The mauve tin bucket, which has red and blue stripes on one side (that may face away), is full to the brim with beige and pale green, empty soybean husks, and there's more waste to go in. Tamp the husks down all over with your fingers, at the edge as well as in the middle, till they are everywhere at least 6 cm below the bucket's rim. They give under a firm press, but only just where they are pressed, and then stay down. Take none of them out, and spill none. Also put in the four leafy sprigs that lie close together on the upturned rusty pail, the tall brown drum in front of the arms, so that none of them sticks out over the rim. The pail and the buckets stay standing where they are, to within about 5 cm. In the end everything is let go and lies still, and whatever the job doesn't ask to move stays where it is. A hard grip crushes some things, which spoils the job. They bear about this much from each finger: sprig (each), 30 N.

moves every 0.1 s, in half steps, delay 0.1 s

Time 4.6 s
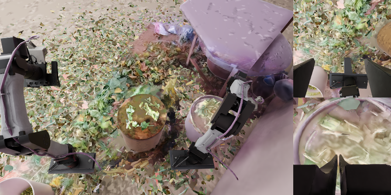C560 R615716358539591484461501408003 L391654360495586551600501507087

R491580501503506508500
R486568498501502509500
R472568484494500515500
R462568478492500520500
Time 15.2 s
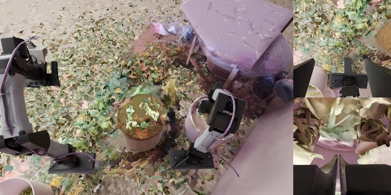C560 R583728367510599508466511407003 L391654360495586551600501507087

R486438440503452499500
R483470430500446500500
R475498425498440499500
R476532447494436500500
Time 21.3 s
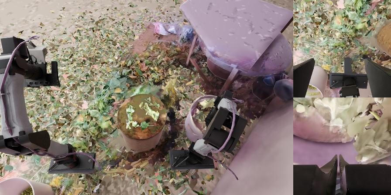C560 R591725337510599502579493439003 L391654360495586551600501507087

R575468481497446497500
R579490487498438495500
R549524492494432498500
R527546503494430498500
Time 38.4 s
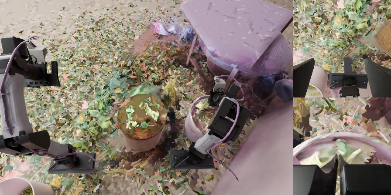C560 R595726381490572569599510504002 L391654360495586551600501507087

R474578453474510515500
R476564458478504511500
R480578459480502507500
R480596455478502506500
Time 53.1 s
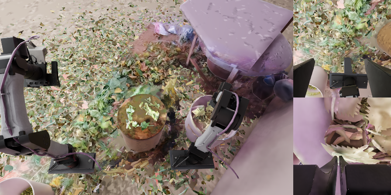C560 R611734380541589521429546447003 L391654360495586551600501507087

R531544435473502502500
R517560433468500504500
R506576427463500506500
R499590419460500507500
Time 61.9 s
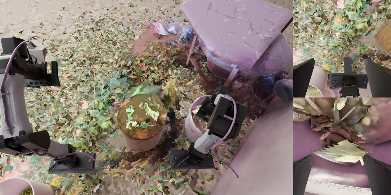C560 R583732369503598521442519420087 L391654360495586551600501507087

R505540489493504501500
R505532489495504502500
R505526489495504502495
R505522489495504502495
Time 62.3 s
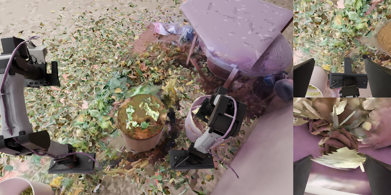C560 R583735369503598520442518420085 L391654360495586551600501507087

R505522489495504502492
R504520491495504502492
R504520491496504500492
R504516491496504500492
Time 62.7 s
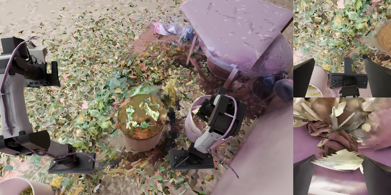C560 R583736369502598519442517420074 L391654360495586551600501507087

R503510493497504501492
R503506497498502499492
R502504496498502499492
R501502498498502499492
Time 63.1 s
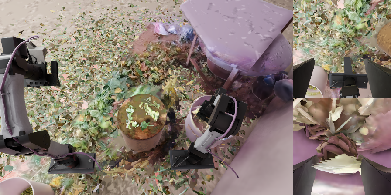C560 R584737368502598519441516421067 L391654360495586551600501507087

R501502498498502499492
R503502499498500499506
hold
hold
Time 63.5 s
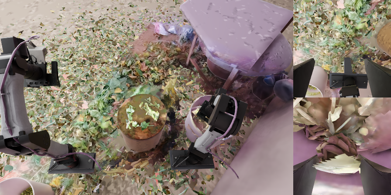C560 R584737368502598518441516421066 L391654360495586551600501507087

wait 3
R506482502501504498500
R509466504501506498500
R528464520503520499500
R549464544506534496500
R560472559510544496500
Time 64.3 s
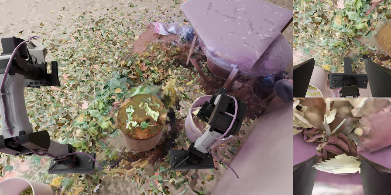C560 R586735368503599516436514425066 L391654360495586551600501507087

R556488553507548499500
R538504533504536502500
R527508524504522500500
R517508522507512499500
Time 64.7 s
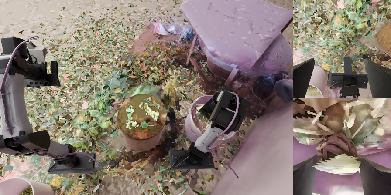C560 R592737372506599513423513438066 L391654360495586551600501507087

R509508519509506499500
R505502515507504499514
R501498507504502500514
R498498504504502502509
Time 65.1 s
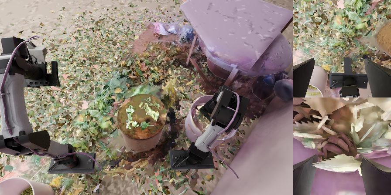C560 R594739374507598516422516439079 L391654360495586551600501507087

R498498504
R498498504
hold
R497468501503500499500
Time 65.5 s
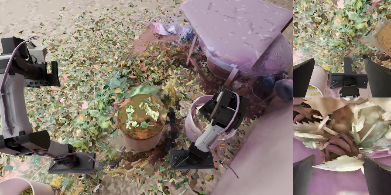C560 R594739374508598516422516440079 L391654360495586551600501507087

R498438499502498494500
R501408507506494481500
R511388526513490462500
R514406534514486451495
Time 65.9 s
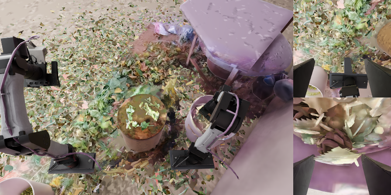C560 R593731372513598516424520439079 L391654360495586551600501507087

R512430529510486450495
R511458515505492463492
R510474506503496477492
R506484500501498487492
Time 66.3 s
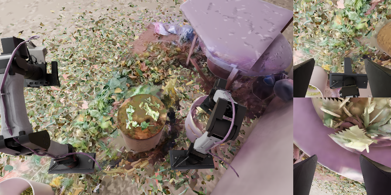C560 R594724375529594519432535436069 L391654360495586551600501507087

R501484503501498492492
R498484506503496493492
R497484507504496495492
R498486506503496497492
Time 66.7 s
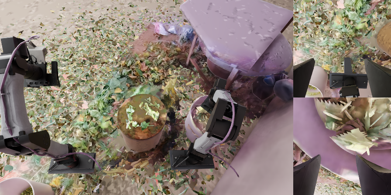C560 R594723375531593519433536436057 L391654360495586551600501507087

R498490504503498497492
R497496501501498498492
R499498502500498500492
R500500500500500500492
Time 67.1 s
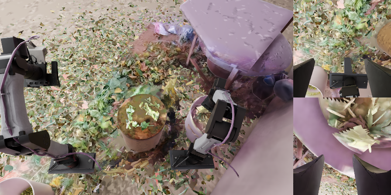C560 R594722376532592521433538436045 L391654360495586551600501507087

R500500500500500500492
R500500500500500500493
hold
hold
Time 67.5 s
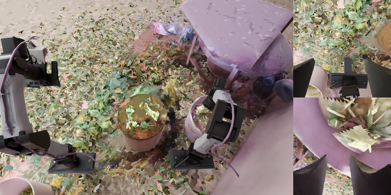C560 R594722376532592521433538436036 L391654360495586551600501507087

hold
hold
R499526497500500500471
R499550493500500500471
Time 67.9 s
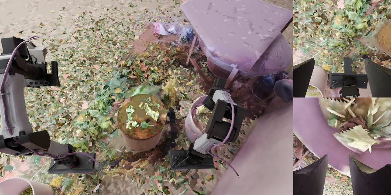C560 R595722376533592522434539436021 L391654360495586551600501507087

R497566486495500502486
R497572481492500503500
R498568480490498504500
R499564476488498504500
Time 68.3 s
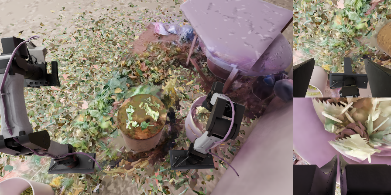C560 R594731376533591523434540436003 L391654360495586551600501507087

R495566465482498506500
R491568453479498509500
R489578443475498509500
R484588435471498512500
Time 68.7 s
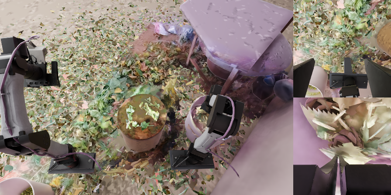C560 R594735375533591523435540435002 L391654360495586551600501507087

R481592431469498513500
R479596431469498513500
R478596433471498512500
R478596433471498512500
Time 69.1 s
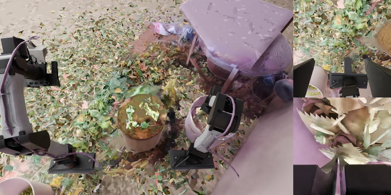C560 R595738376534591524436541435002 L391654360495586551600501507087

R478590433471498514500
R476590432469498513500
R476592432471498514500
R476594432471500514500
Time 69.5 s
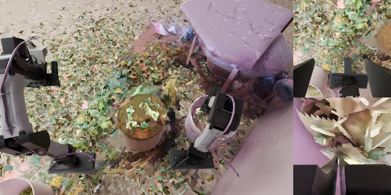C560 R595740376535591525436542435002 L391654360495586551600501507087

R475596429469500513500
R475600429468500515500
R474600427468500515500
R473596424468500515500
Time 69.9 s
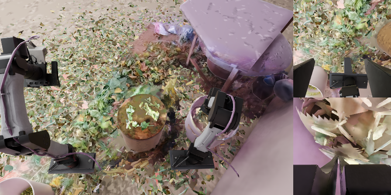C560 R596742377535590526437543436002 L391654360495586551600501507087

R474594422466500514500
R475592420466500514500
R475590420465500516500
R475590420463502515500
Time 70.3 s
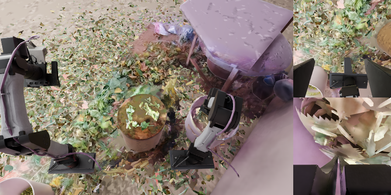C560 R595742377535590527437544436002 L391654360495586551600501507087

R475590420463502515500
R475590420466502514500
R475592418463502515500
R484554446474504511500
R494514474484504508500
R501476483487508505500
R505446489491514501500
R541422495494520493500
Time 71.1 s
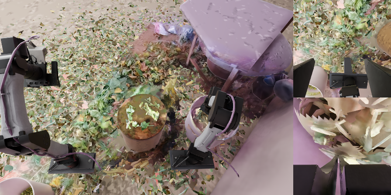C560 R594740374531593519435536433002 L391654360495586551600501507087

R581400514502524486500
R587424525509522484500
R574460515505518487500
R548494500499514493500
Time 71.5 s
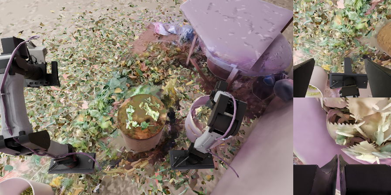C560 R604729375539591516431540440002 L391654360495586551600501507087

R539500501497510497500
R534506501497510497500
R534508501498510499500
R533508503499508497500
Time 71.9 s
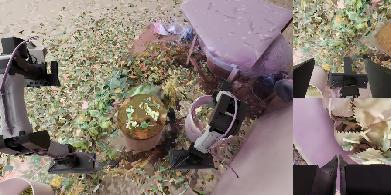C560 R607729375541590514430541441002 L391654360495586551600501507087

R534506506499508497500
R530504506499508497500
R526502506499506497500
R521502507
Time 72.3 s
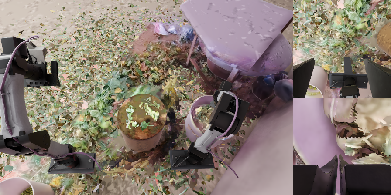C560 R609730374542590513429541443002 L391654360495586551600501507087

R518502508
R518502508
R518502508
R517500507
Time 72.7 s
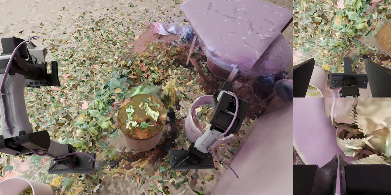C560 R610730375543590512429541443002 L391654360495586551600501507087

R513500505
R507500503
R504502502
hold
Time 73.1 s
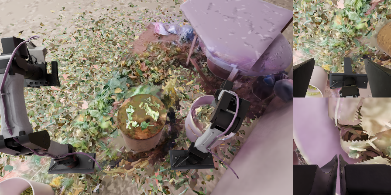C560 R611730375543590512429542444002 L391654360495586551600501507087

hold
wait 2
R481520509
R461540516503502499500
R457542510
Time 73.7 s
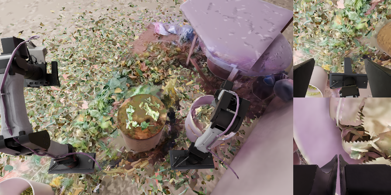C560 R612731378545588514429545445002 L391654360495586551600501507087

R459552494
R476554484497504503500
R498550473494506500500
R515540465492506499500
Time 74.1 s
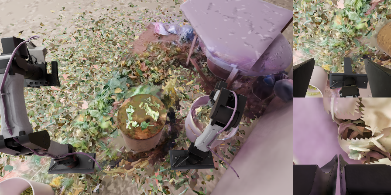C560 R609737380546588515428546447002 L391654360495586551600501507087

R530528458490510494500
R538522449487514490500
R521522455486508492500
R519520460487504495500
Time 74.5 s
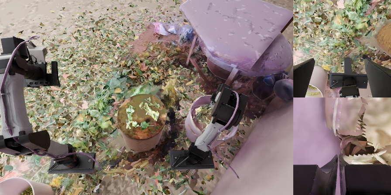C560 R616739377551586510427549452002 L391654360495586551600501507087

R521520465491504496500
R515520469492502499500
R506526470490498502500
R500530474490496504500
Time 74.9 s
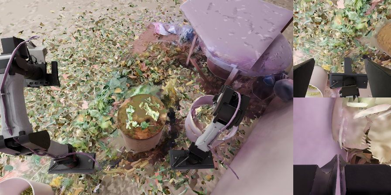C560 R621739375553584508427550454002 L391654360495586551600501507087

R498532473491494507500
R492532477492494508500
R487530479494492508500
R480534481494492510500
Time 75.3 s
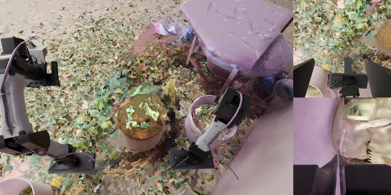C560 R624742373554584507427550453002 L391654360495586551600501507087

R478536480493492512500
R476532479493492512500
R477526482494494510500
R478520485494494508500
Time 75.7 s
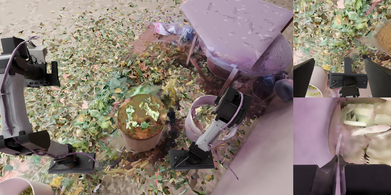C560 R624744372552585506427548452002 L391654360495586551600501507087

R477520486497494507500
R477518486497494507500
R476518484494494508500
R481514488495496507500
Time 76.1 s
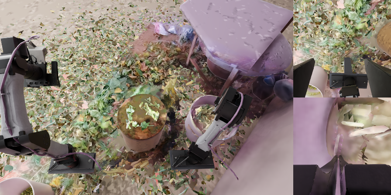C560 R622745372551586506427547451002 L391654360495586551600501507087

R488510493498498506500
R490508492
R493506495
R497502497
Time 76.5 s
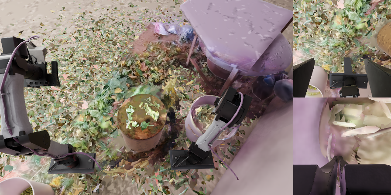C560 R621746371549587506426545449002 L391654360495586551600501507087

hold
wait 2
R494464498506496500500
R489430495514492502500
R471402512517494501500
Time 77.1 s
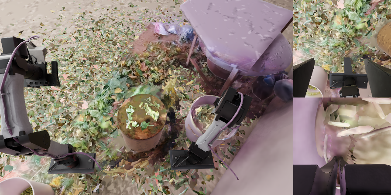C560 R618745368546589506425542448002 L391654360495586551600501507087

R462388534517496496500
R446428551513498495500
R442458573516500493500
R451474571516504493500
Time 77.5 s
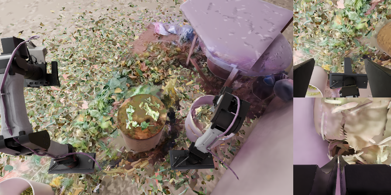C560 R609736371544589510428542445002 L391654360495586551600501507087

R477498551514504493500
R497502533509506493500
R507500520507506494500
R507490516505504493500
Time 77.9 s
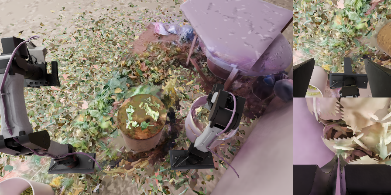C560 R604737375543589512427543446002 L391654360495586551600501507087

R508486518508504492500
R508486518508504492500
R506486518505502493500
R504490512504502495500
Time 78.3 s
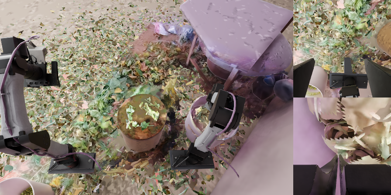C560 R605737376545589513428544447002 L391654360495586551600501507087

R506490511
R504490510
R505492509
R503492508
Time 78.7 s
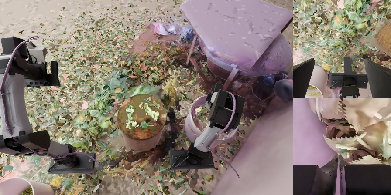C560 R605736377546588513428546448002 L391654360495586551600501507087

R502494505
R501496503
R501496503
R501498503
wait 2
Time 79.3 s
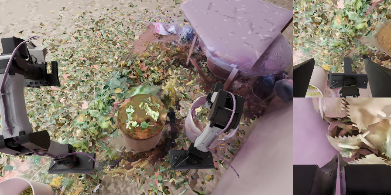C560 R605736377546588514428546448002 L391654360495586551600501507087

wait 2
R502512501498496499500
R504534500497490501500
R505550493495486502500
R496550479490488504500
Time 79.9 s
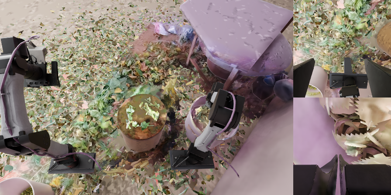C560 R607736381548585519431551449002 L391654360495586551600501507087

R491542468486492507500
R488532471488494508500
R489530474491496507500
R491528475491496507500
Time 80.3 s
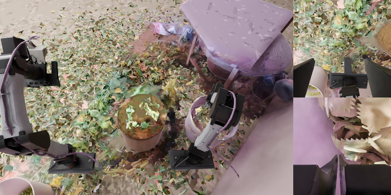C560 R607738381548586519432550446002 L391654360495586551600501507087

R491528475491496507500
R492524477491498505500
R493514486494498504500
R496506494
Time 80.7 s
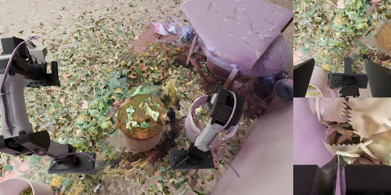C560 R606741378546587516431546444002 L391654360495586551600501507087

R497502497
R498502495
R500502496
R500502496
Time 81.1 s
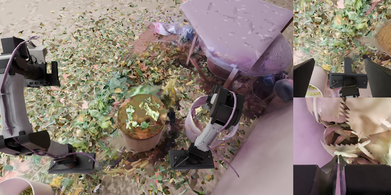C560 R606741378545588516431546443002 L391654360495586551600501507087

hold
R503506497
R507510494
R506510496
R508508497498500499500
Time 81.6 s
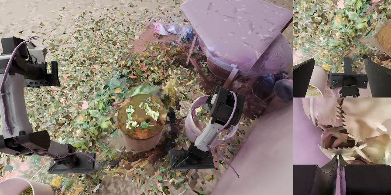C560 R606743377544588515431545443002 L391654360495586551600501507087

R510508491
R512510488495502496500
R515512485493504495500
R513512484493504495500
